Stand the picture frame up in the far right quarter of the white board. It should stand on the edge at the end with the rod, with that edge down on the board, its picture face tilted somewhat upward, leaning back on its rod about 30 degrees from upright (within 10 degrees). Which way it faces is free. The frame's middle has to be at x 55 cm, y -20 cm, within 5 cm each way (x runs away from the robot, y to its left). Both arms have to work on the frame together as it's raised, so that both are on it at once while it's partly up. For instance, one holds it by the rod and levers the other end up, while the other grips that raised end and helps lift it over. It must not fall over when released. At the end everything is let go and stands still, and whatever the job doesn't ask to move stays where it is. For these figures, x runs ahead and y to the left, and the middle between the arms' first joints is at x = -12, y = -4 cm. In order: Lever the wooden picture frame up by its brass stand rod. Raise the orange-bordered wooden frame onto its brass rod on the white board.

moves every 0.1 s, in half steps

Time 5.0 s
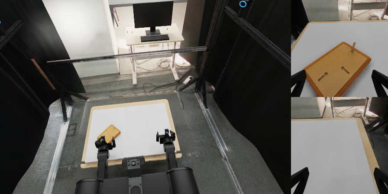C549 R526774394489534593599502510099e548772275 L411775384490535593600503509099e413772263

L507506517494504499461
R504502500 L513504537488510501461
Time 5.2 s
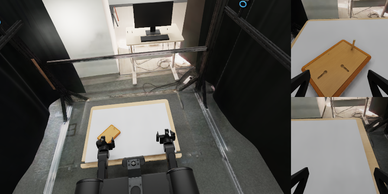C549 R526774394490534593599502510100e548772275 L412777384492540591600502508076e413772264

L520512568480516500474
L526510593478522500494
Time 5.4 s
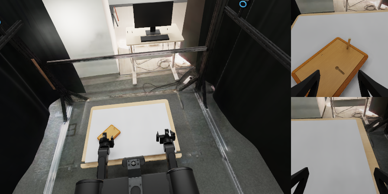C549 R526774394490534593599502510100e548772275 L415778391498547588600502501057e411772272

L523522598476522500500
L522534592474520502500
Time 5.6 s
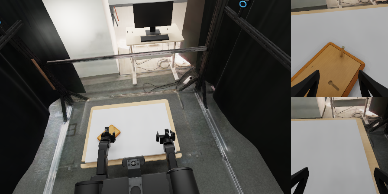C549 R526774394490534593599502510100e548772275 L418781400505555584600501493058e408770283

L520548586476516500500
L519554584480514500500
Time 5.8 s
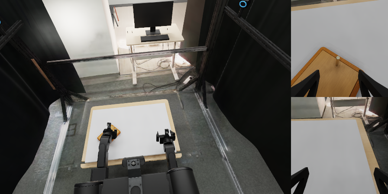C549 R526774394490534593599502510100e548772275 L420785408510561579599500488058e407768293

L514554564486510501500
L514548547492504501500
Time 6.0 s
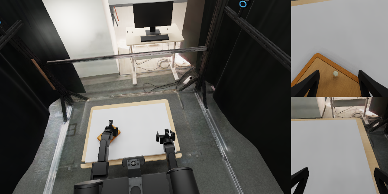C549 R526774394490534593599502510100e548772275 L421789414512564576599500485058e406766299

L510530523
L509514509
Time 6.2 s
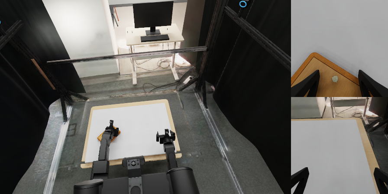C549 R526774394490534593599502510100e548772275 L421793414512566574599500485058e406766301

L509494507
L507492509
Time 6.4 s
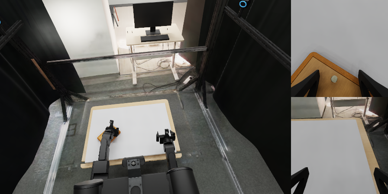C549 R526774394490534593599502510100e548772275 L421793414512566574599500485058e406766301

L507492509
L507492509
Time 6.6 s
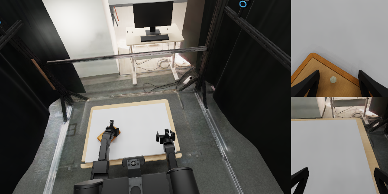C549 R526774394490534593599502510100e548772275 L422793415512566574599500485058e406766301

L505494507
L502496504
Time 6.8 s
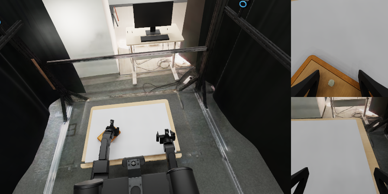C549 R526774394490534593599502510100e548772275 L422792415512565575599500484058e406765302

hold
hold
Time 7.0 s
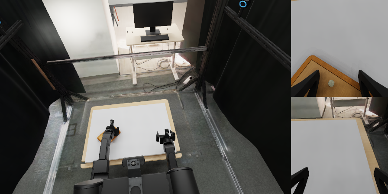C549 R526774394490534593599502510100e548772275 L422792415512565575599500484058e406765302

R500498500500500500460 L516494495500502500500
R500500500500500500460 L535488491500506500500
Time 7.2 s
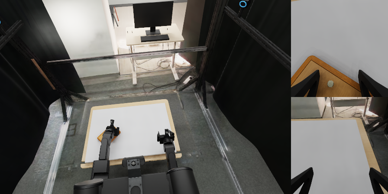C549 R526774394490534593599502510075e548772275 L423792415512566575599500484058e407765302

R500500500500500500465 L555488487500508498500
R500500500500500500486 L564486484502508498500
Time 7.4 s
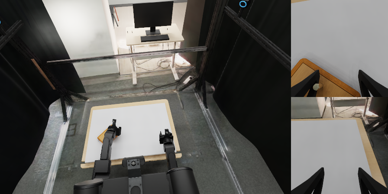C549 R526774394490534593599502510050e548772275 L428790415514565575598500481058e409766302

L570488480502508498500
L577498473502510498500
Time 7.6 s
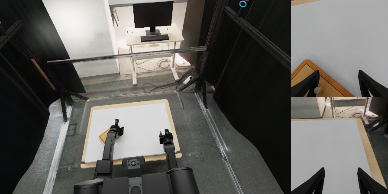C549 R526774394490534593599502510050e548772275 L435789414516565575598500479058e412767302

L581502469500512498500
L581502469500510500500
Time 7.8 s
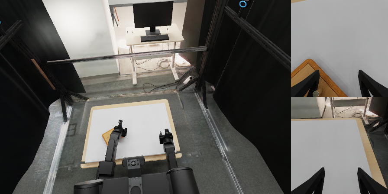C549 R526774394490534593599502510050e548772275 L442790412518565574597500476058e415768301

R478500500496494498500 L579498471502510500500
R456500500490486495500 L581496471500512498500
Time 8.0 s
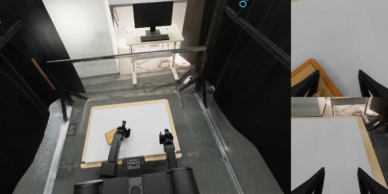C549 R526774394489536593599502511050e548772275 L448790411520565574596500473058e417768300

R419496505487474491500 L562498475500508498500
R392484512487466489500 L548496480502506498500
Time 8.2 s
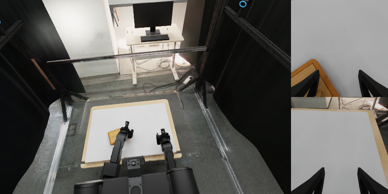C549 R516776393480544587598500522050e548772279 L455790409523565573595500470058e420769300

R370480514483462488500 L516478475e489504485
R362484514479460486500 L491458471502502498500e474502480
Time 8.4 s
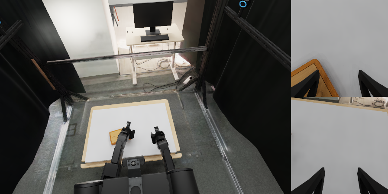C549 R504775394472552580594497535050e547772286 L458788407524565572595499469058e420769299

R354488513479458486500 L449432461512500497500
R350496515479456488500 L414424448516498495500
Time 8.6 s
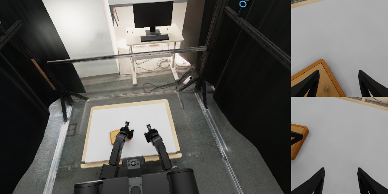C549 R490774395463560571587495549050e543772296 L454781404526562574595499468058e416770296

R352506513477458490500 L391434436516496495500
R354510515475460488500 L381440439520496498500
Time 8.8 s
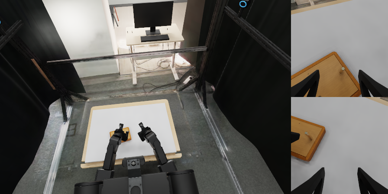C549 R477774396457567560579496561050e538770306 L445776398527557577595498468058e409770289

R368514514477464490500 L379452441520496498500
R384516514481470492500e459466595 L377466439516496497500
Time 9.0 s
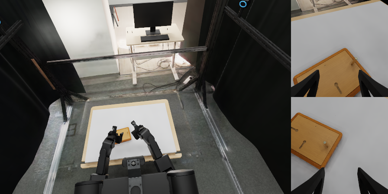C549 R464775397452572550571499570050e533768315 L434772393528552581595498468058e402769281

R425524511487482493500e482470569 L396484449510496499500
R451528512493488491500 L417494460506496503500
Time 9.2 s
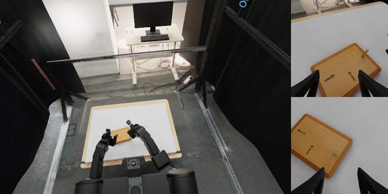C549 R458777398452575545567499574050e531765321 L424771389527550583595499470058e396767275

R479522506494494497500 L458494478
R484508501 L481494488
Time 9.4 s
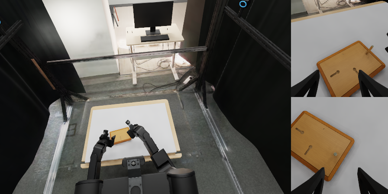C549 R457779399452576543566500575050e531764322 L422772388526550583595499470058e395766273

R490498499 L493492493
R490496501 L493492491
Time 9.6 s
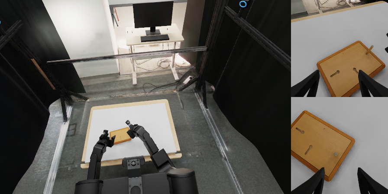C549 R457779399452576543566500575050e531764322 L422772388526550583595500470058e395766273

R490496501 L493492491
R490496501 L493492493
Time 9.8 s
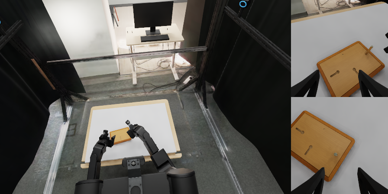C549 R457779399452576543566500575050e531764322 L422771387526549583595500470058e394766273

R490496499 L493496493
R494498499 L496498496
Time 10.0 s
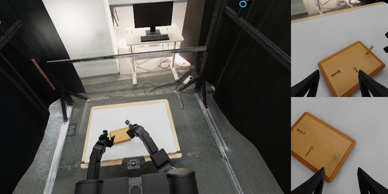C549 R456779399451576543566500575050e531764323 L421771387526549583595500470058e394766273

hold
hold
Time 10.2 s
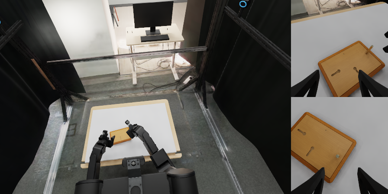C549 R456779399451576543566500575050e530764323 L421771387526549583595500470058e394766272

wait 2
R492516501500504500500
R484532505500506500500
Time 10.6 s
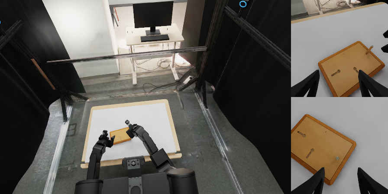C549 R454779400451575544567501574050e530764323 L421771387526549583595500470058e394766272

R473552506498508496500
R471564507498508496500
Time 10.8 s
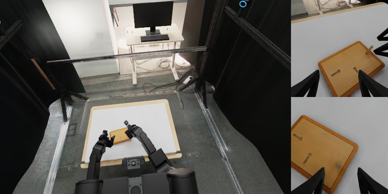C549 R451784401452575546569500572050e527764323 L421771387526549583595500470058e394766272

R475556508e494490520
R485546509e504486526
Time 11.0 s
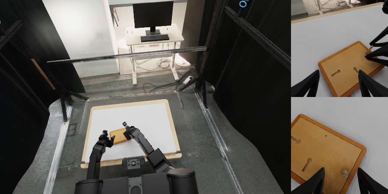C549 R447788401452575545570501572050e525763324 L421771387526549583595500470058e394766272

R499522510
R517516510
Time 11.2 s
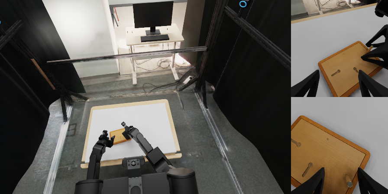C549 R446789402452575545569500572050e525762326 L421771387526549583595500470058e394766272

R518510504
R516510503
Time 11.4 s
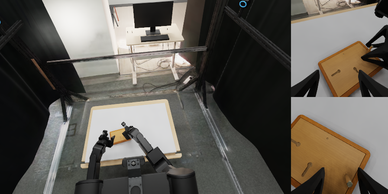C549 R446789402452575545569501572050e525762326 L421771387526549583595500470058e394766272

R516508503
R516508503
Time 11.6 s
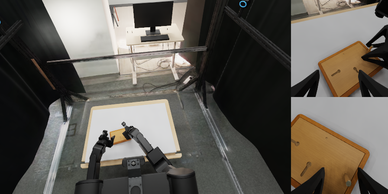C549 R447790402453576545569500572050e526762326 L421771387526549583595500470058e394766272

R512506501
R506504501
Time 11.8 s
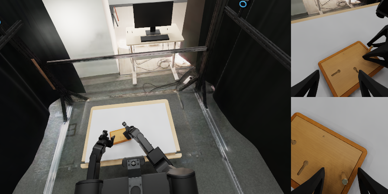C549 R448790402453576545570500572050e526762326 L421771387526549583595500470058e394766272

hold
hold
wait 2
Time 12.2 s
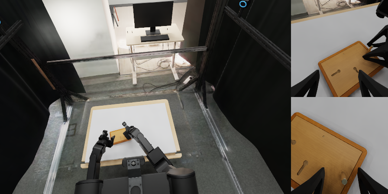C549 R448790402453576545570500572050e526762326 L421771387526549583595500470058e394766272

R502502498500502500460
R500500498500502500460
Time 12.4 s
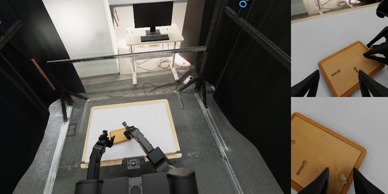C549 R448790403453576546570500571036e526762326 L421771387526549583595500470058e394766272

R498498500500500500464
R498498500500500502485
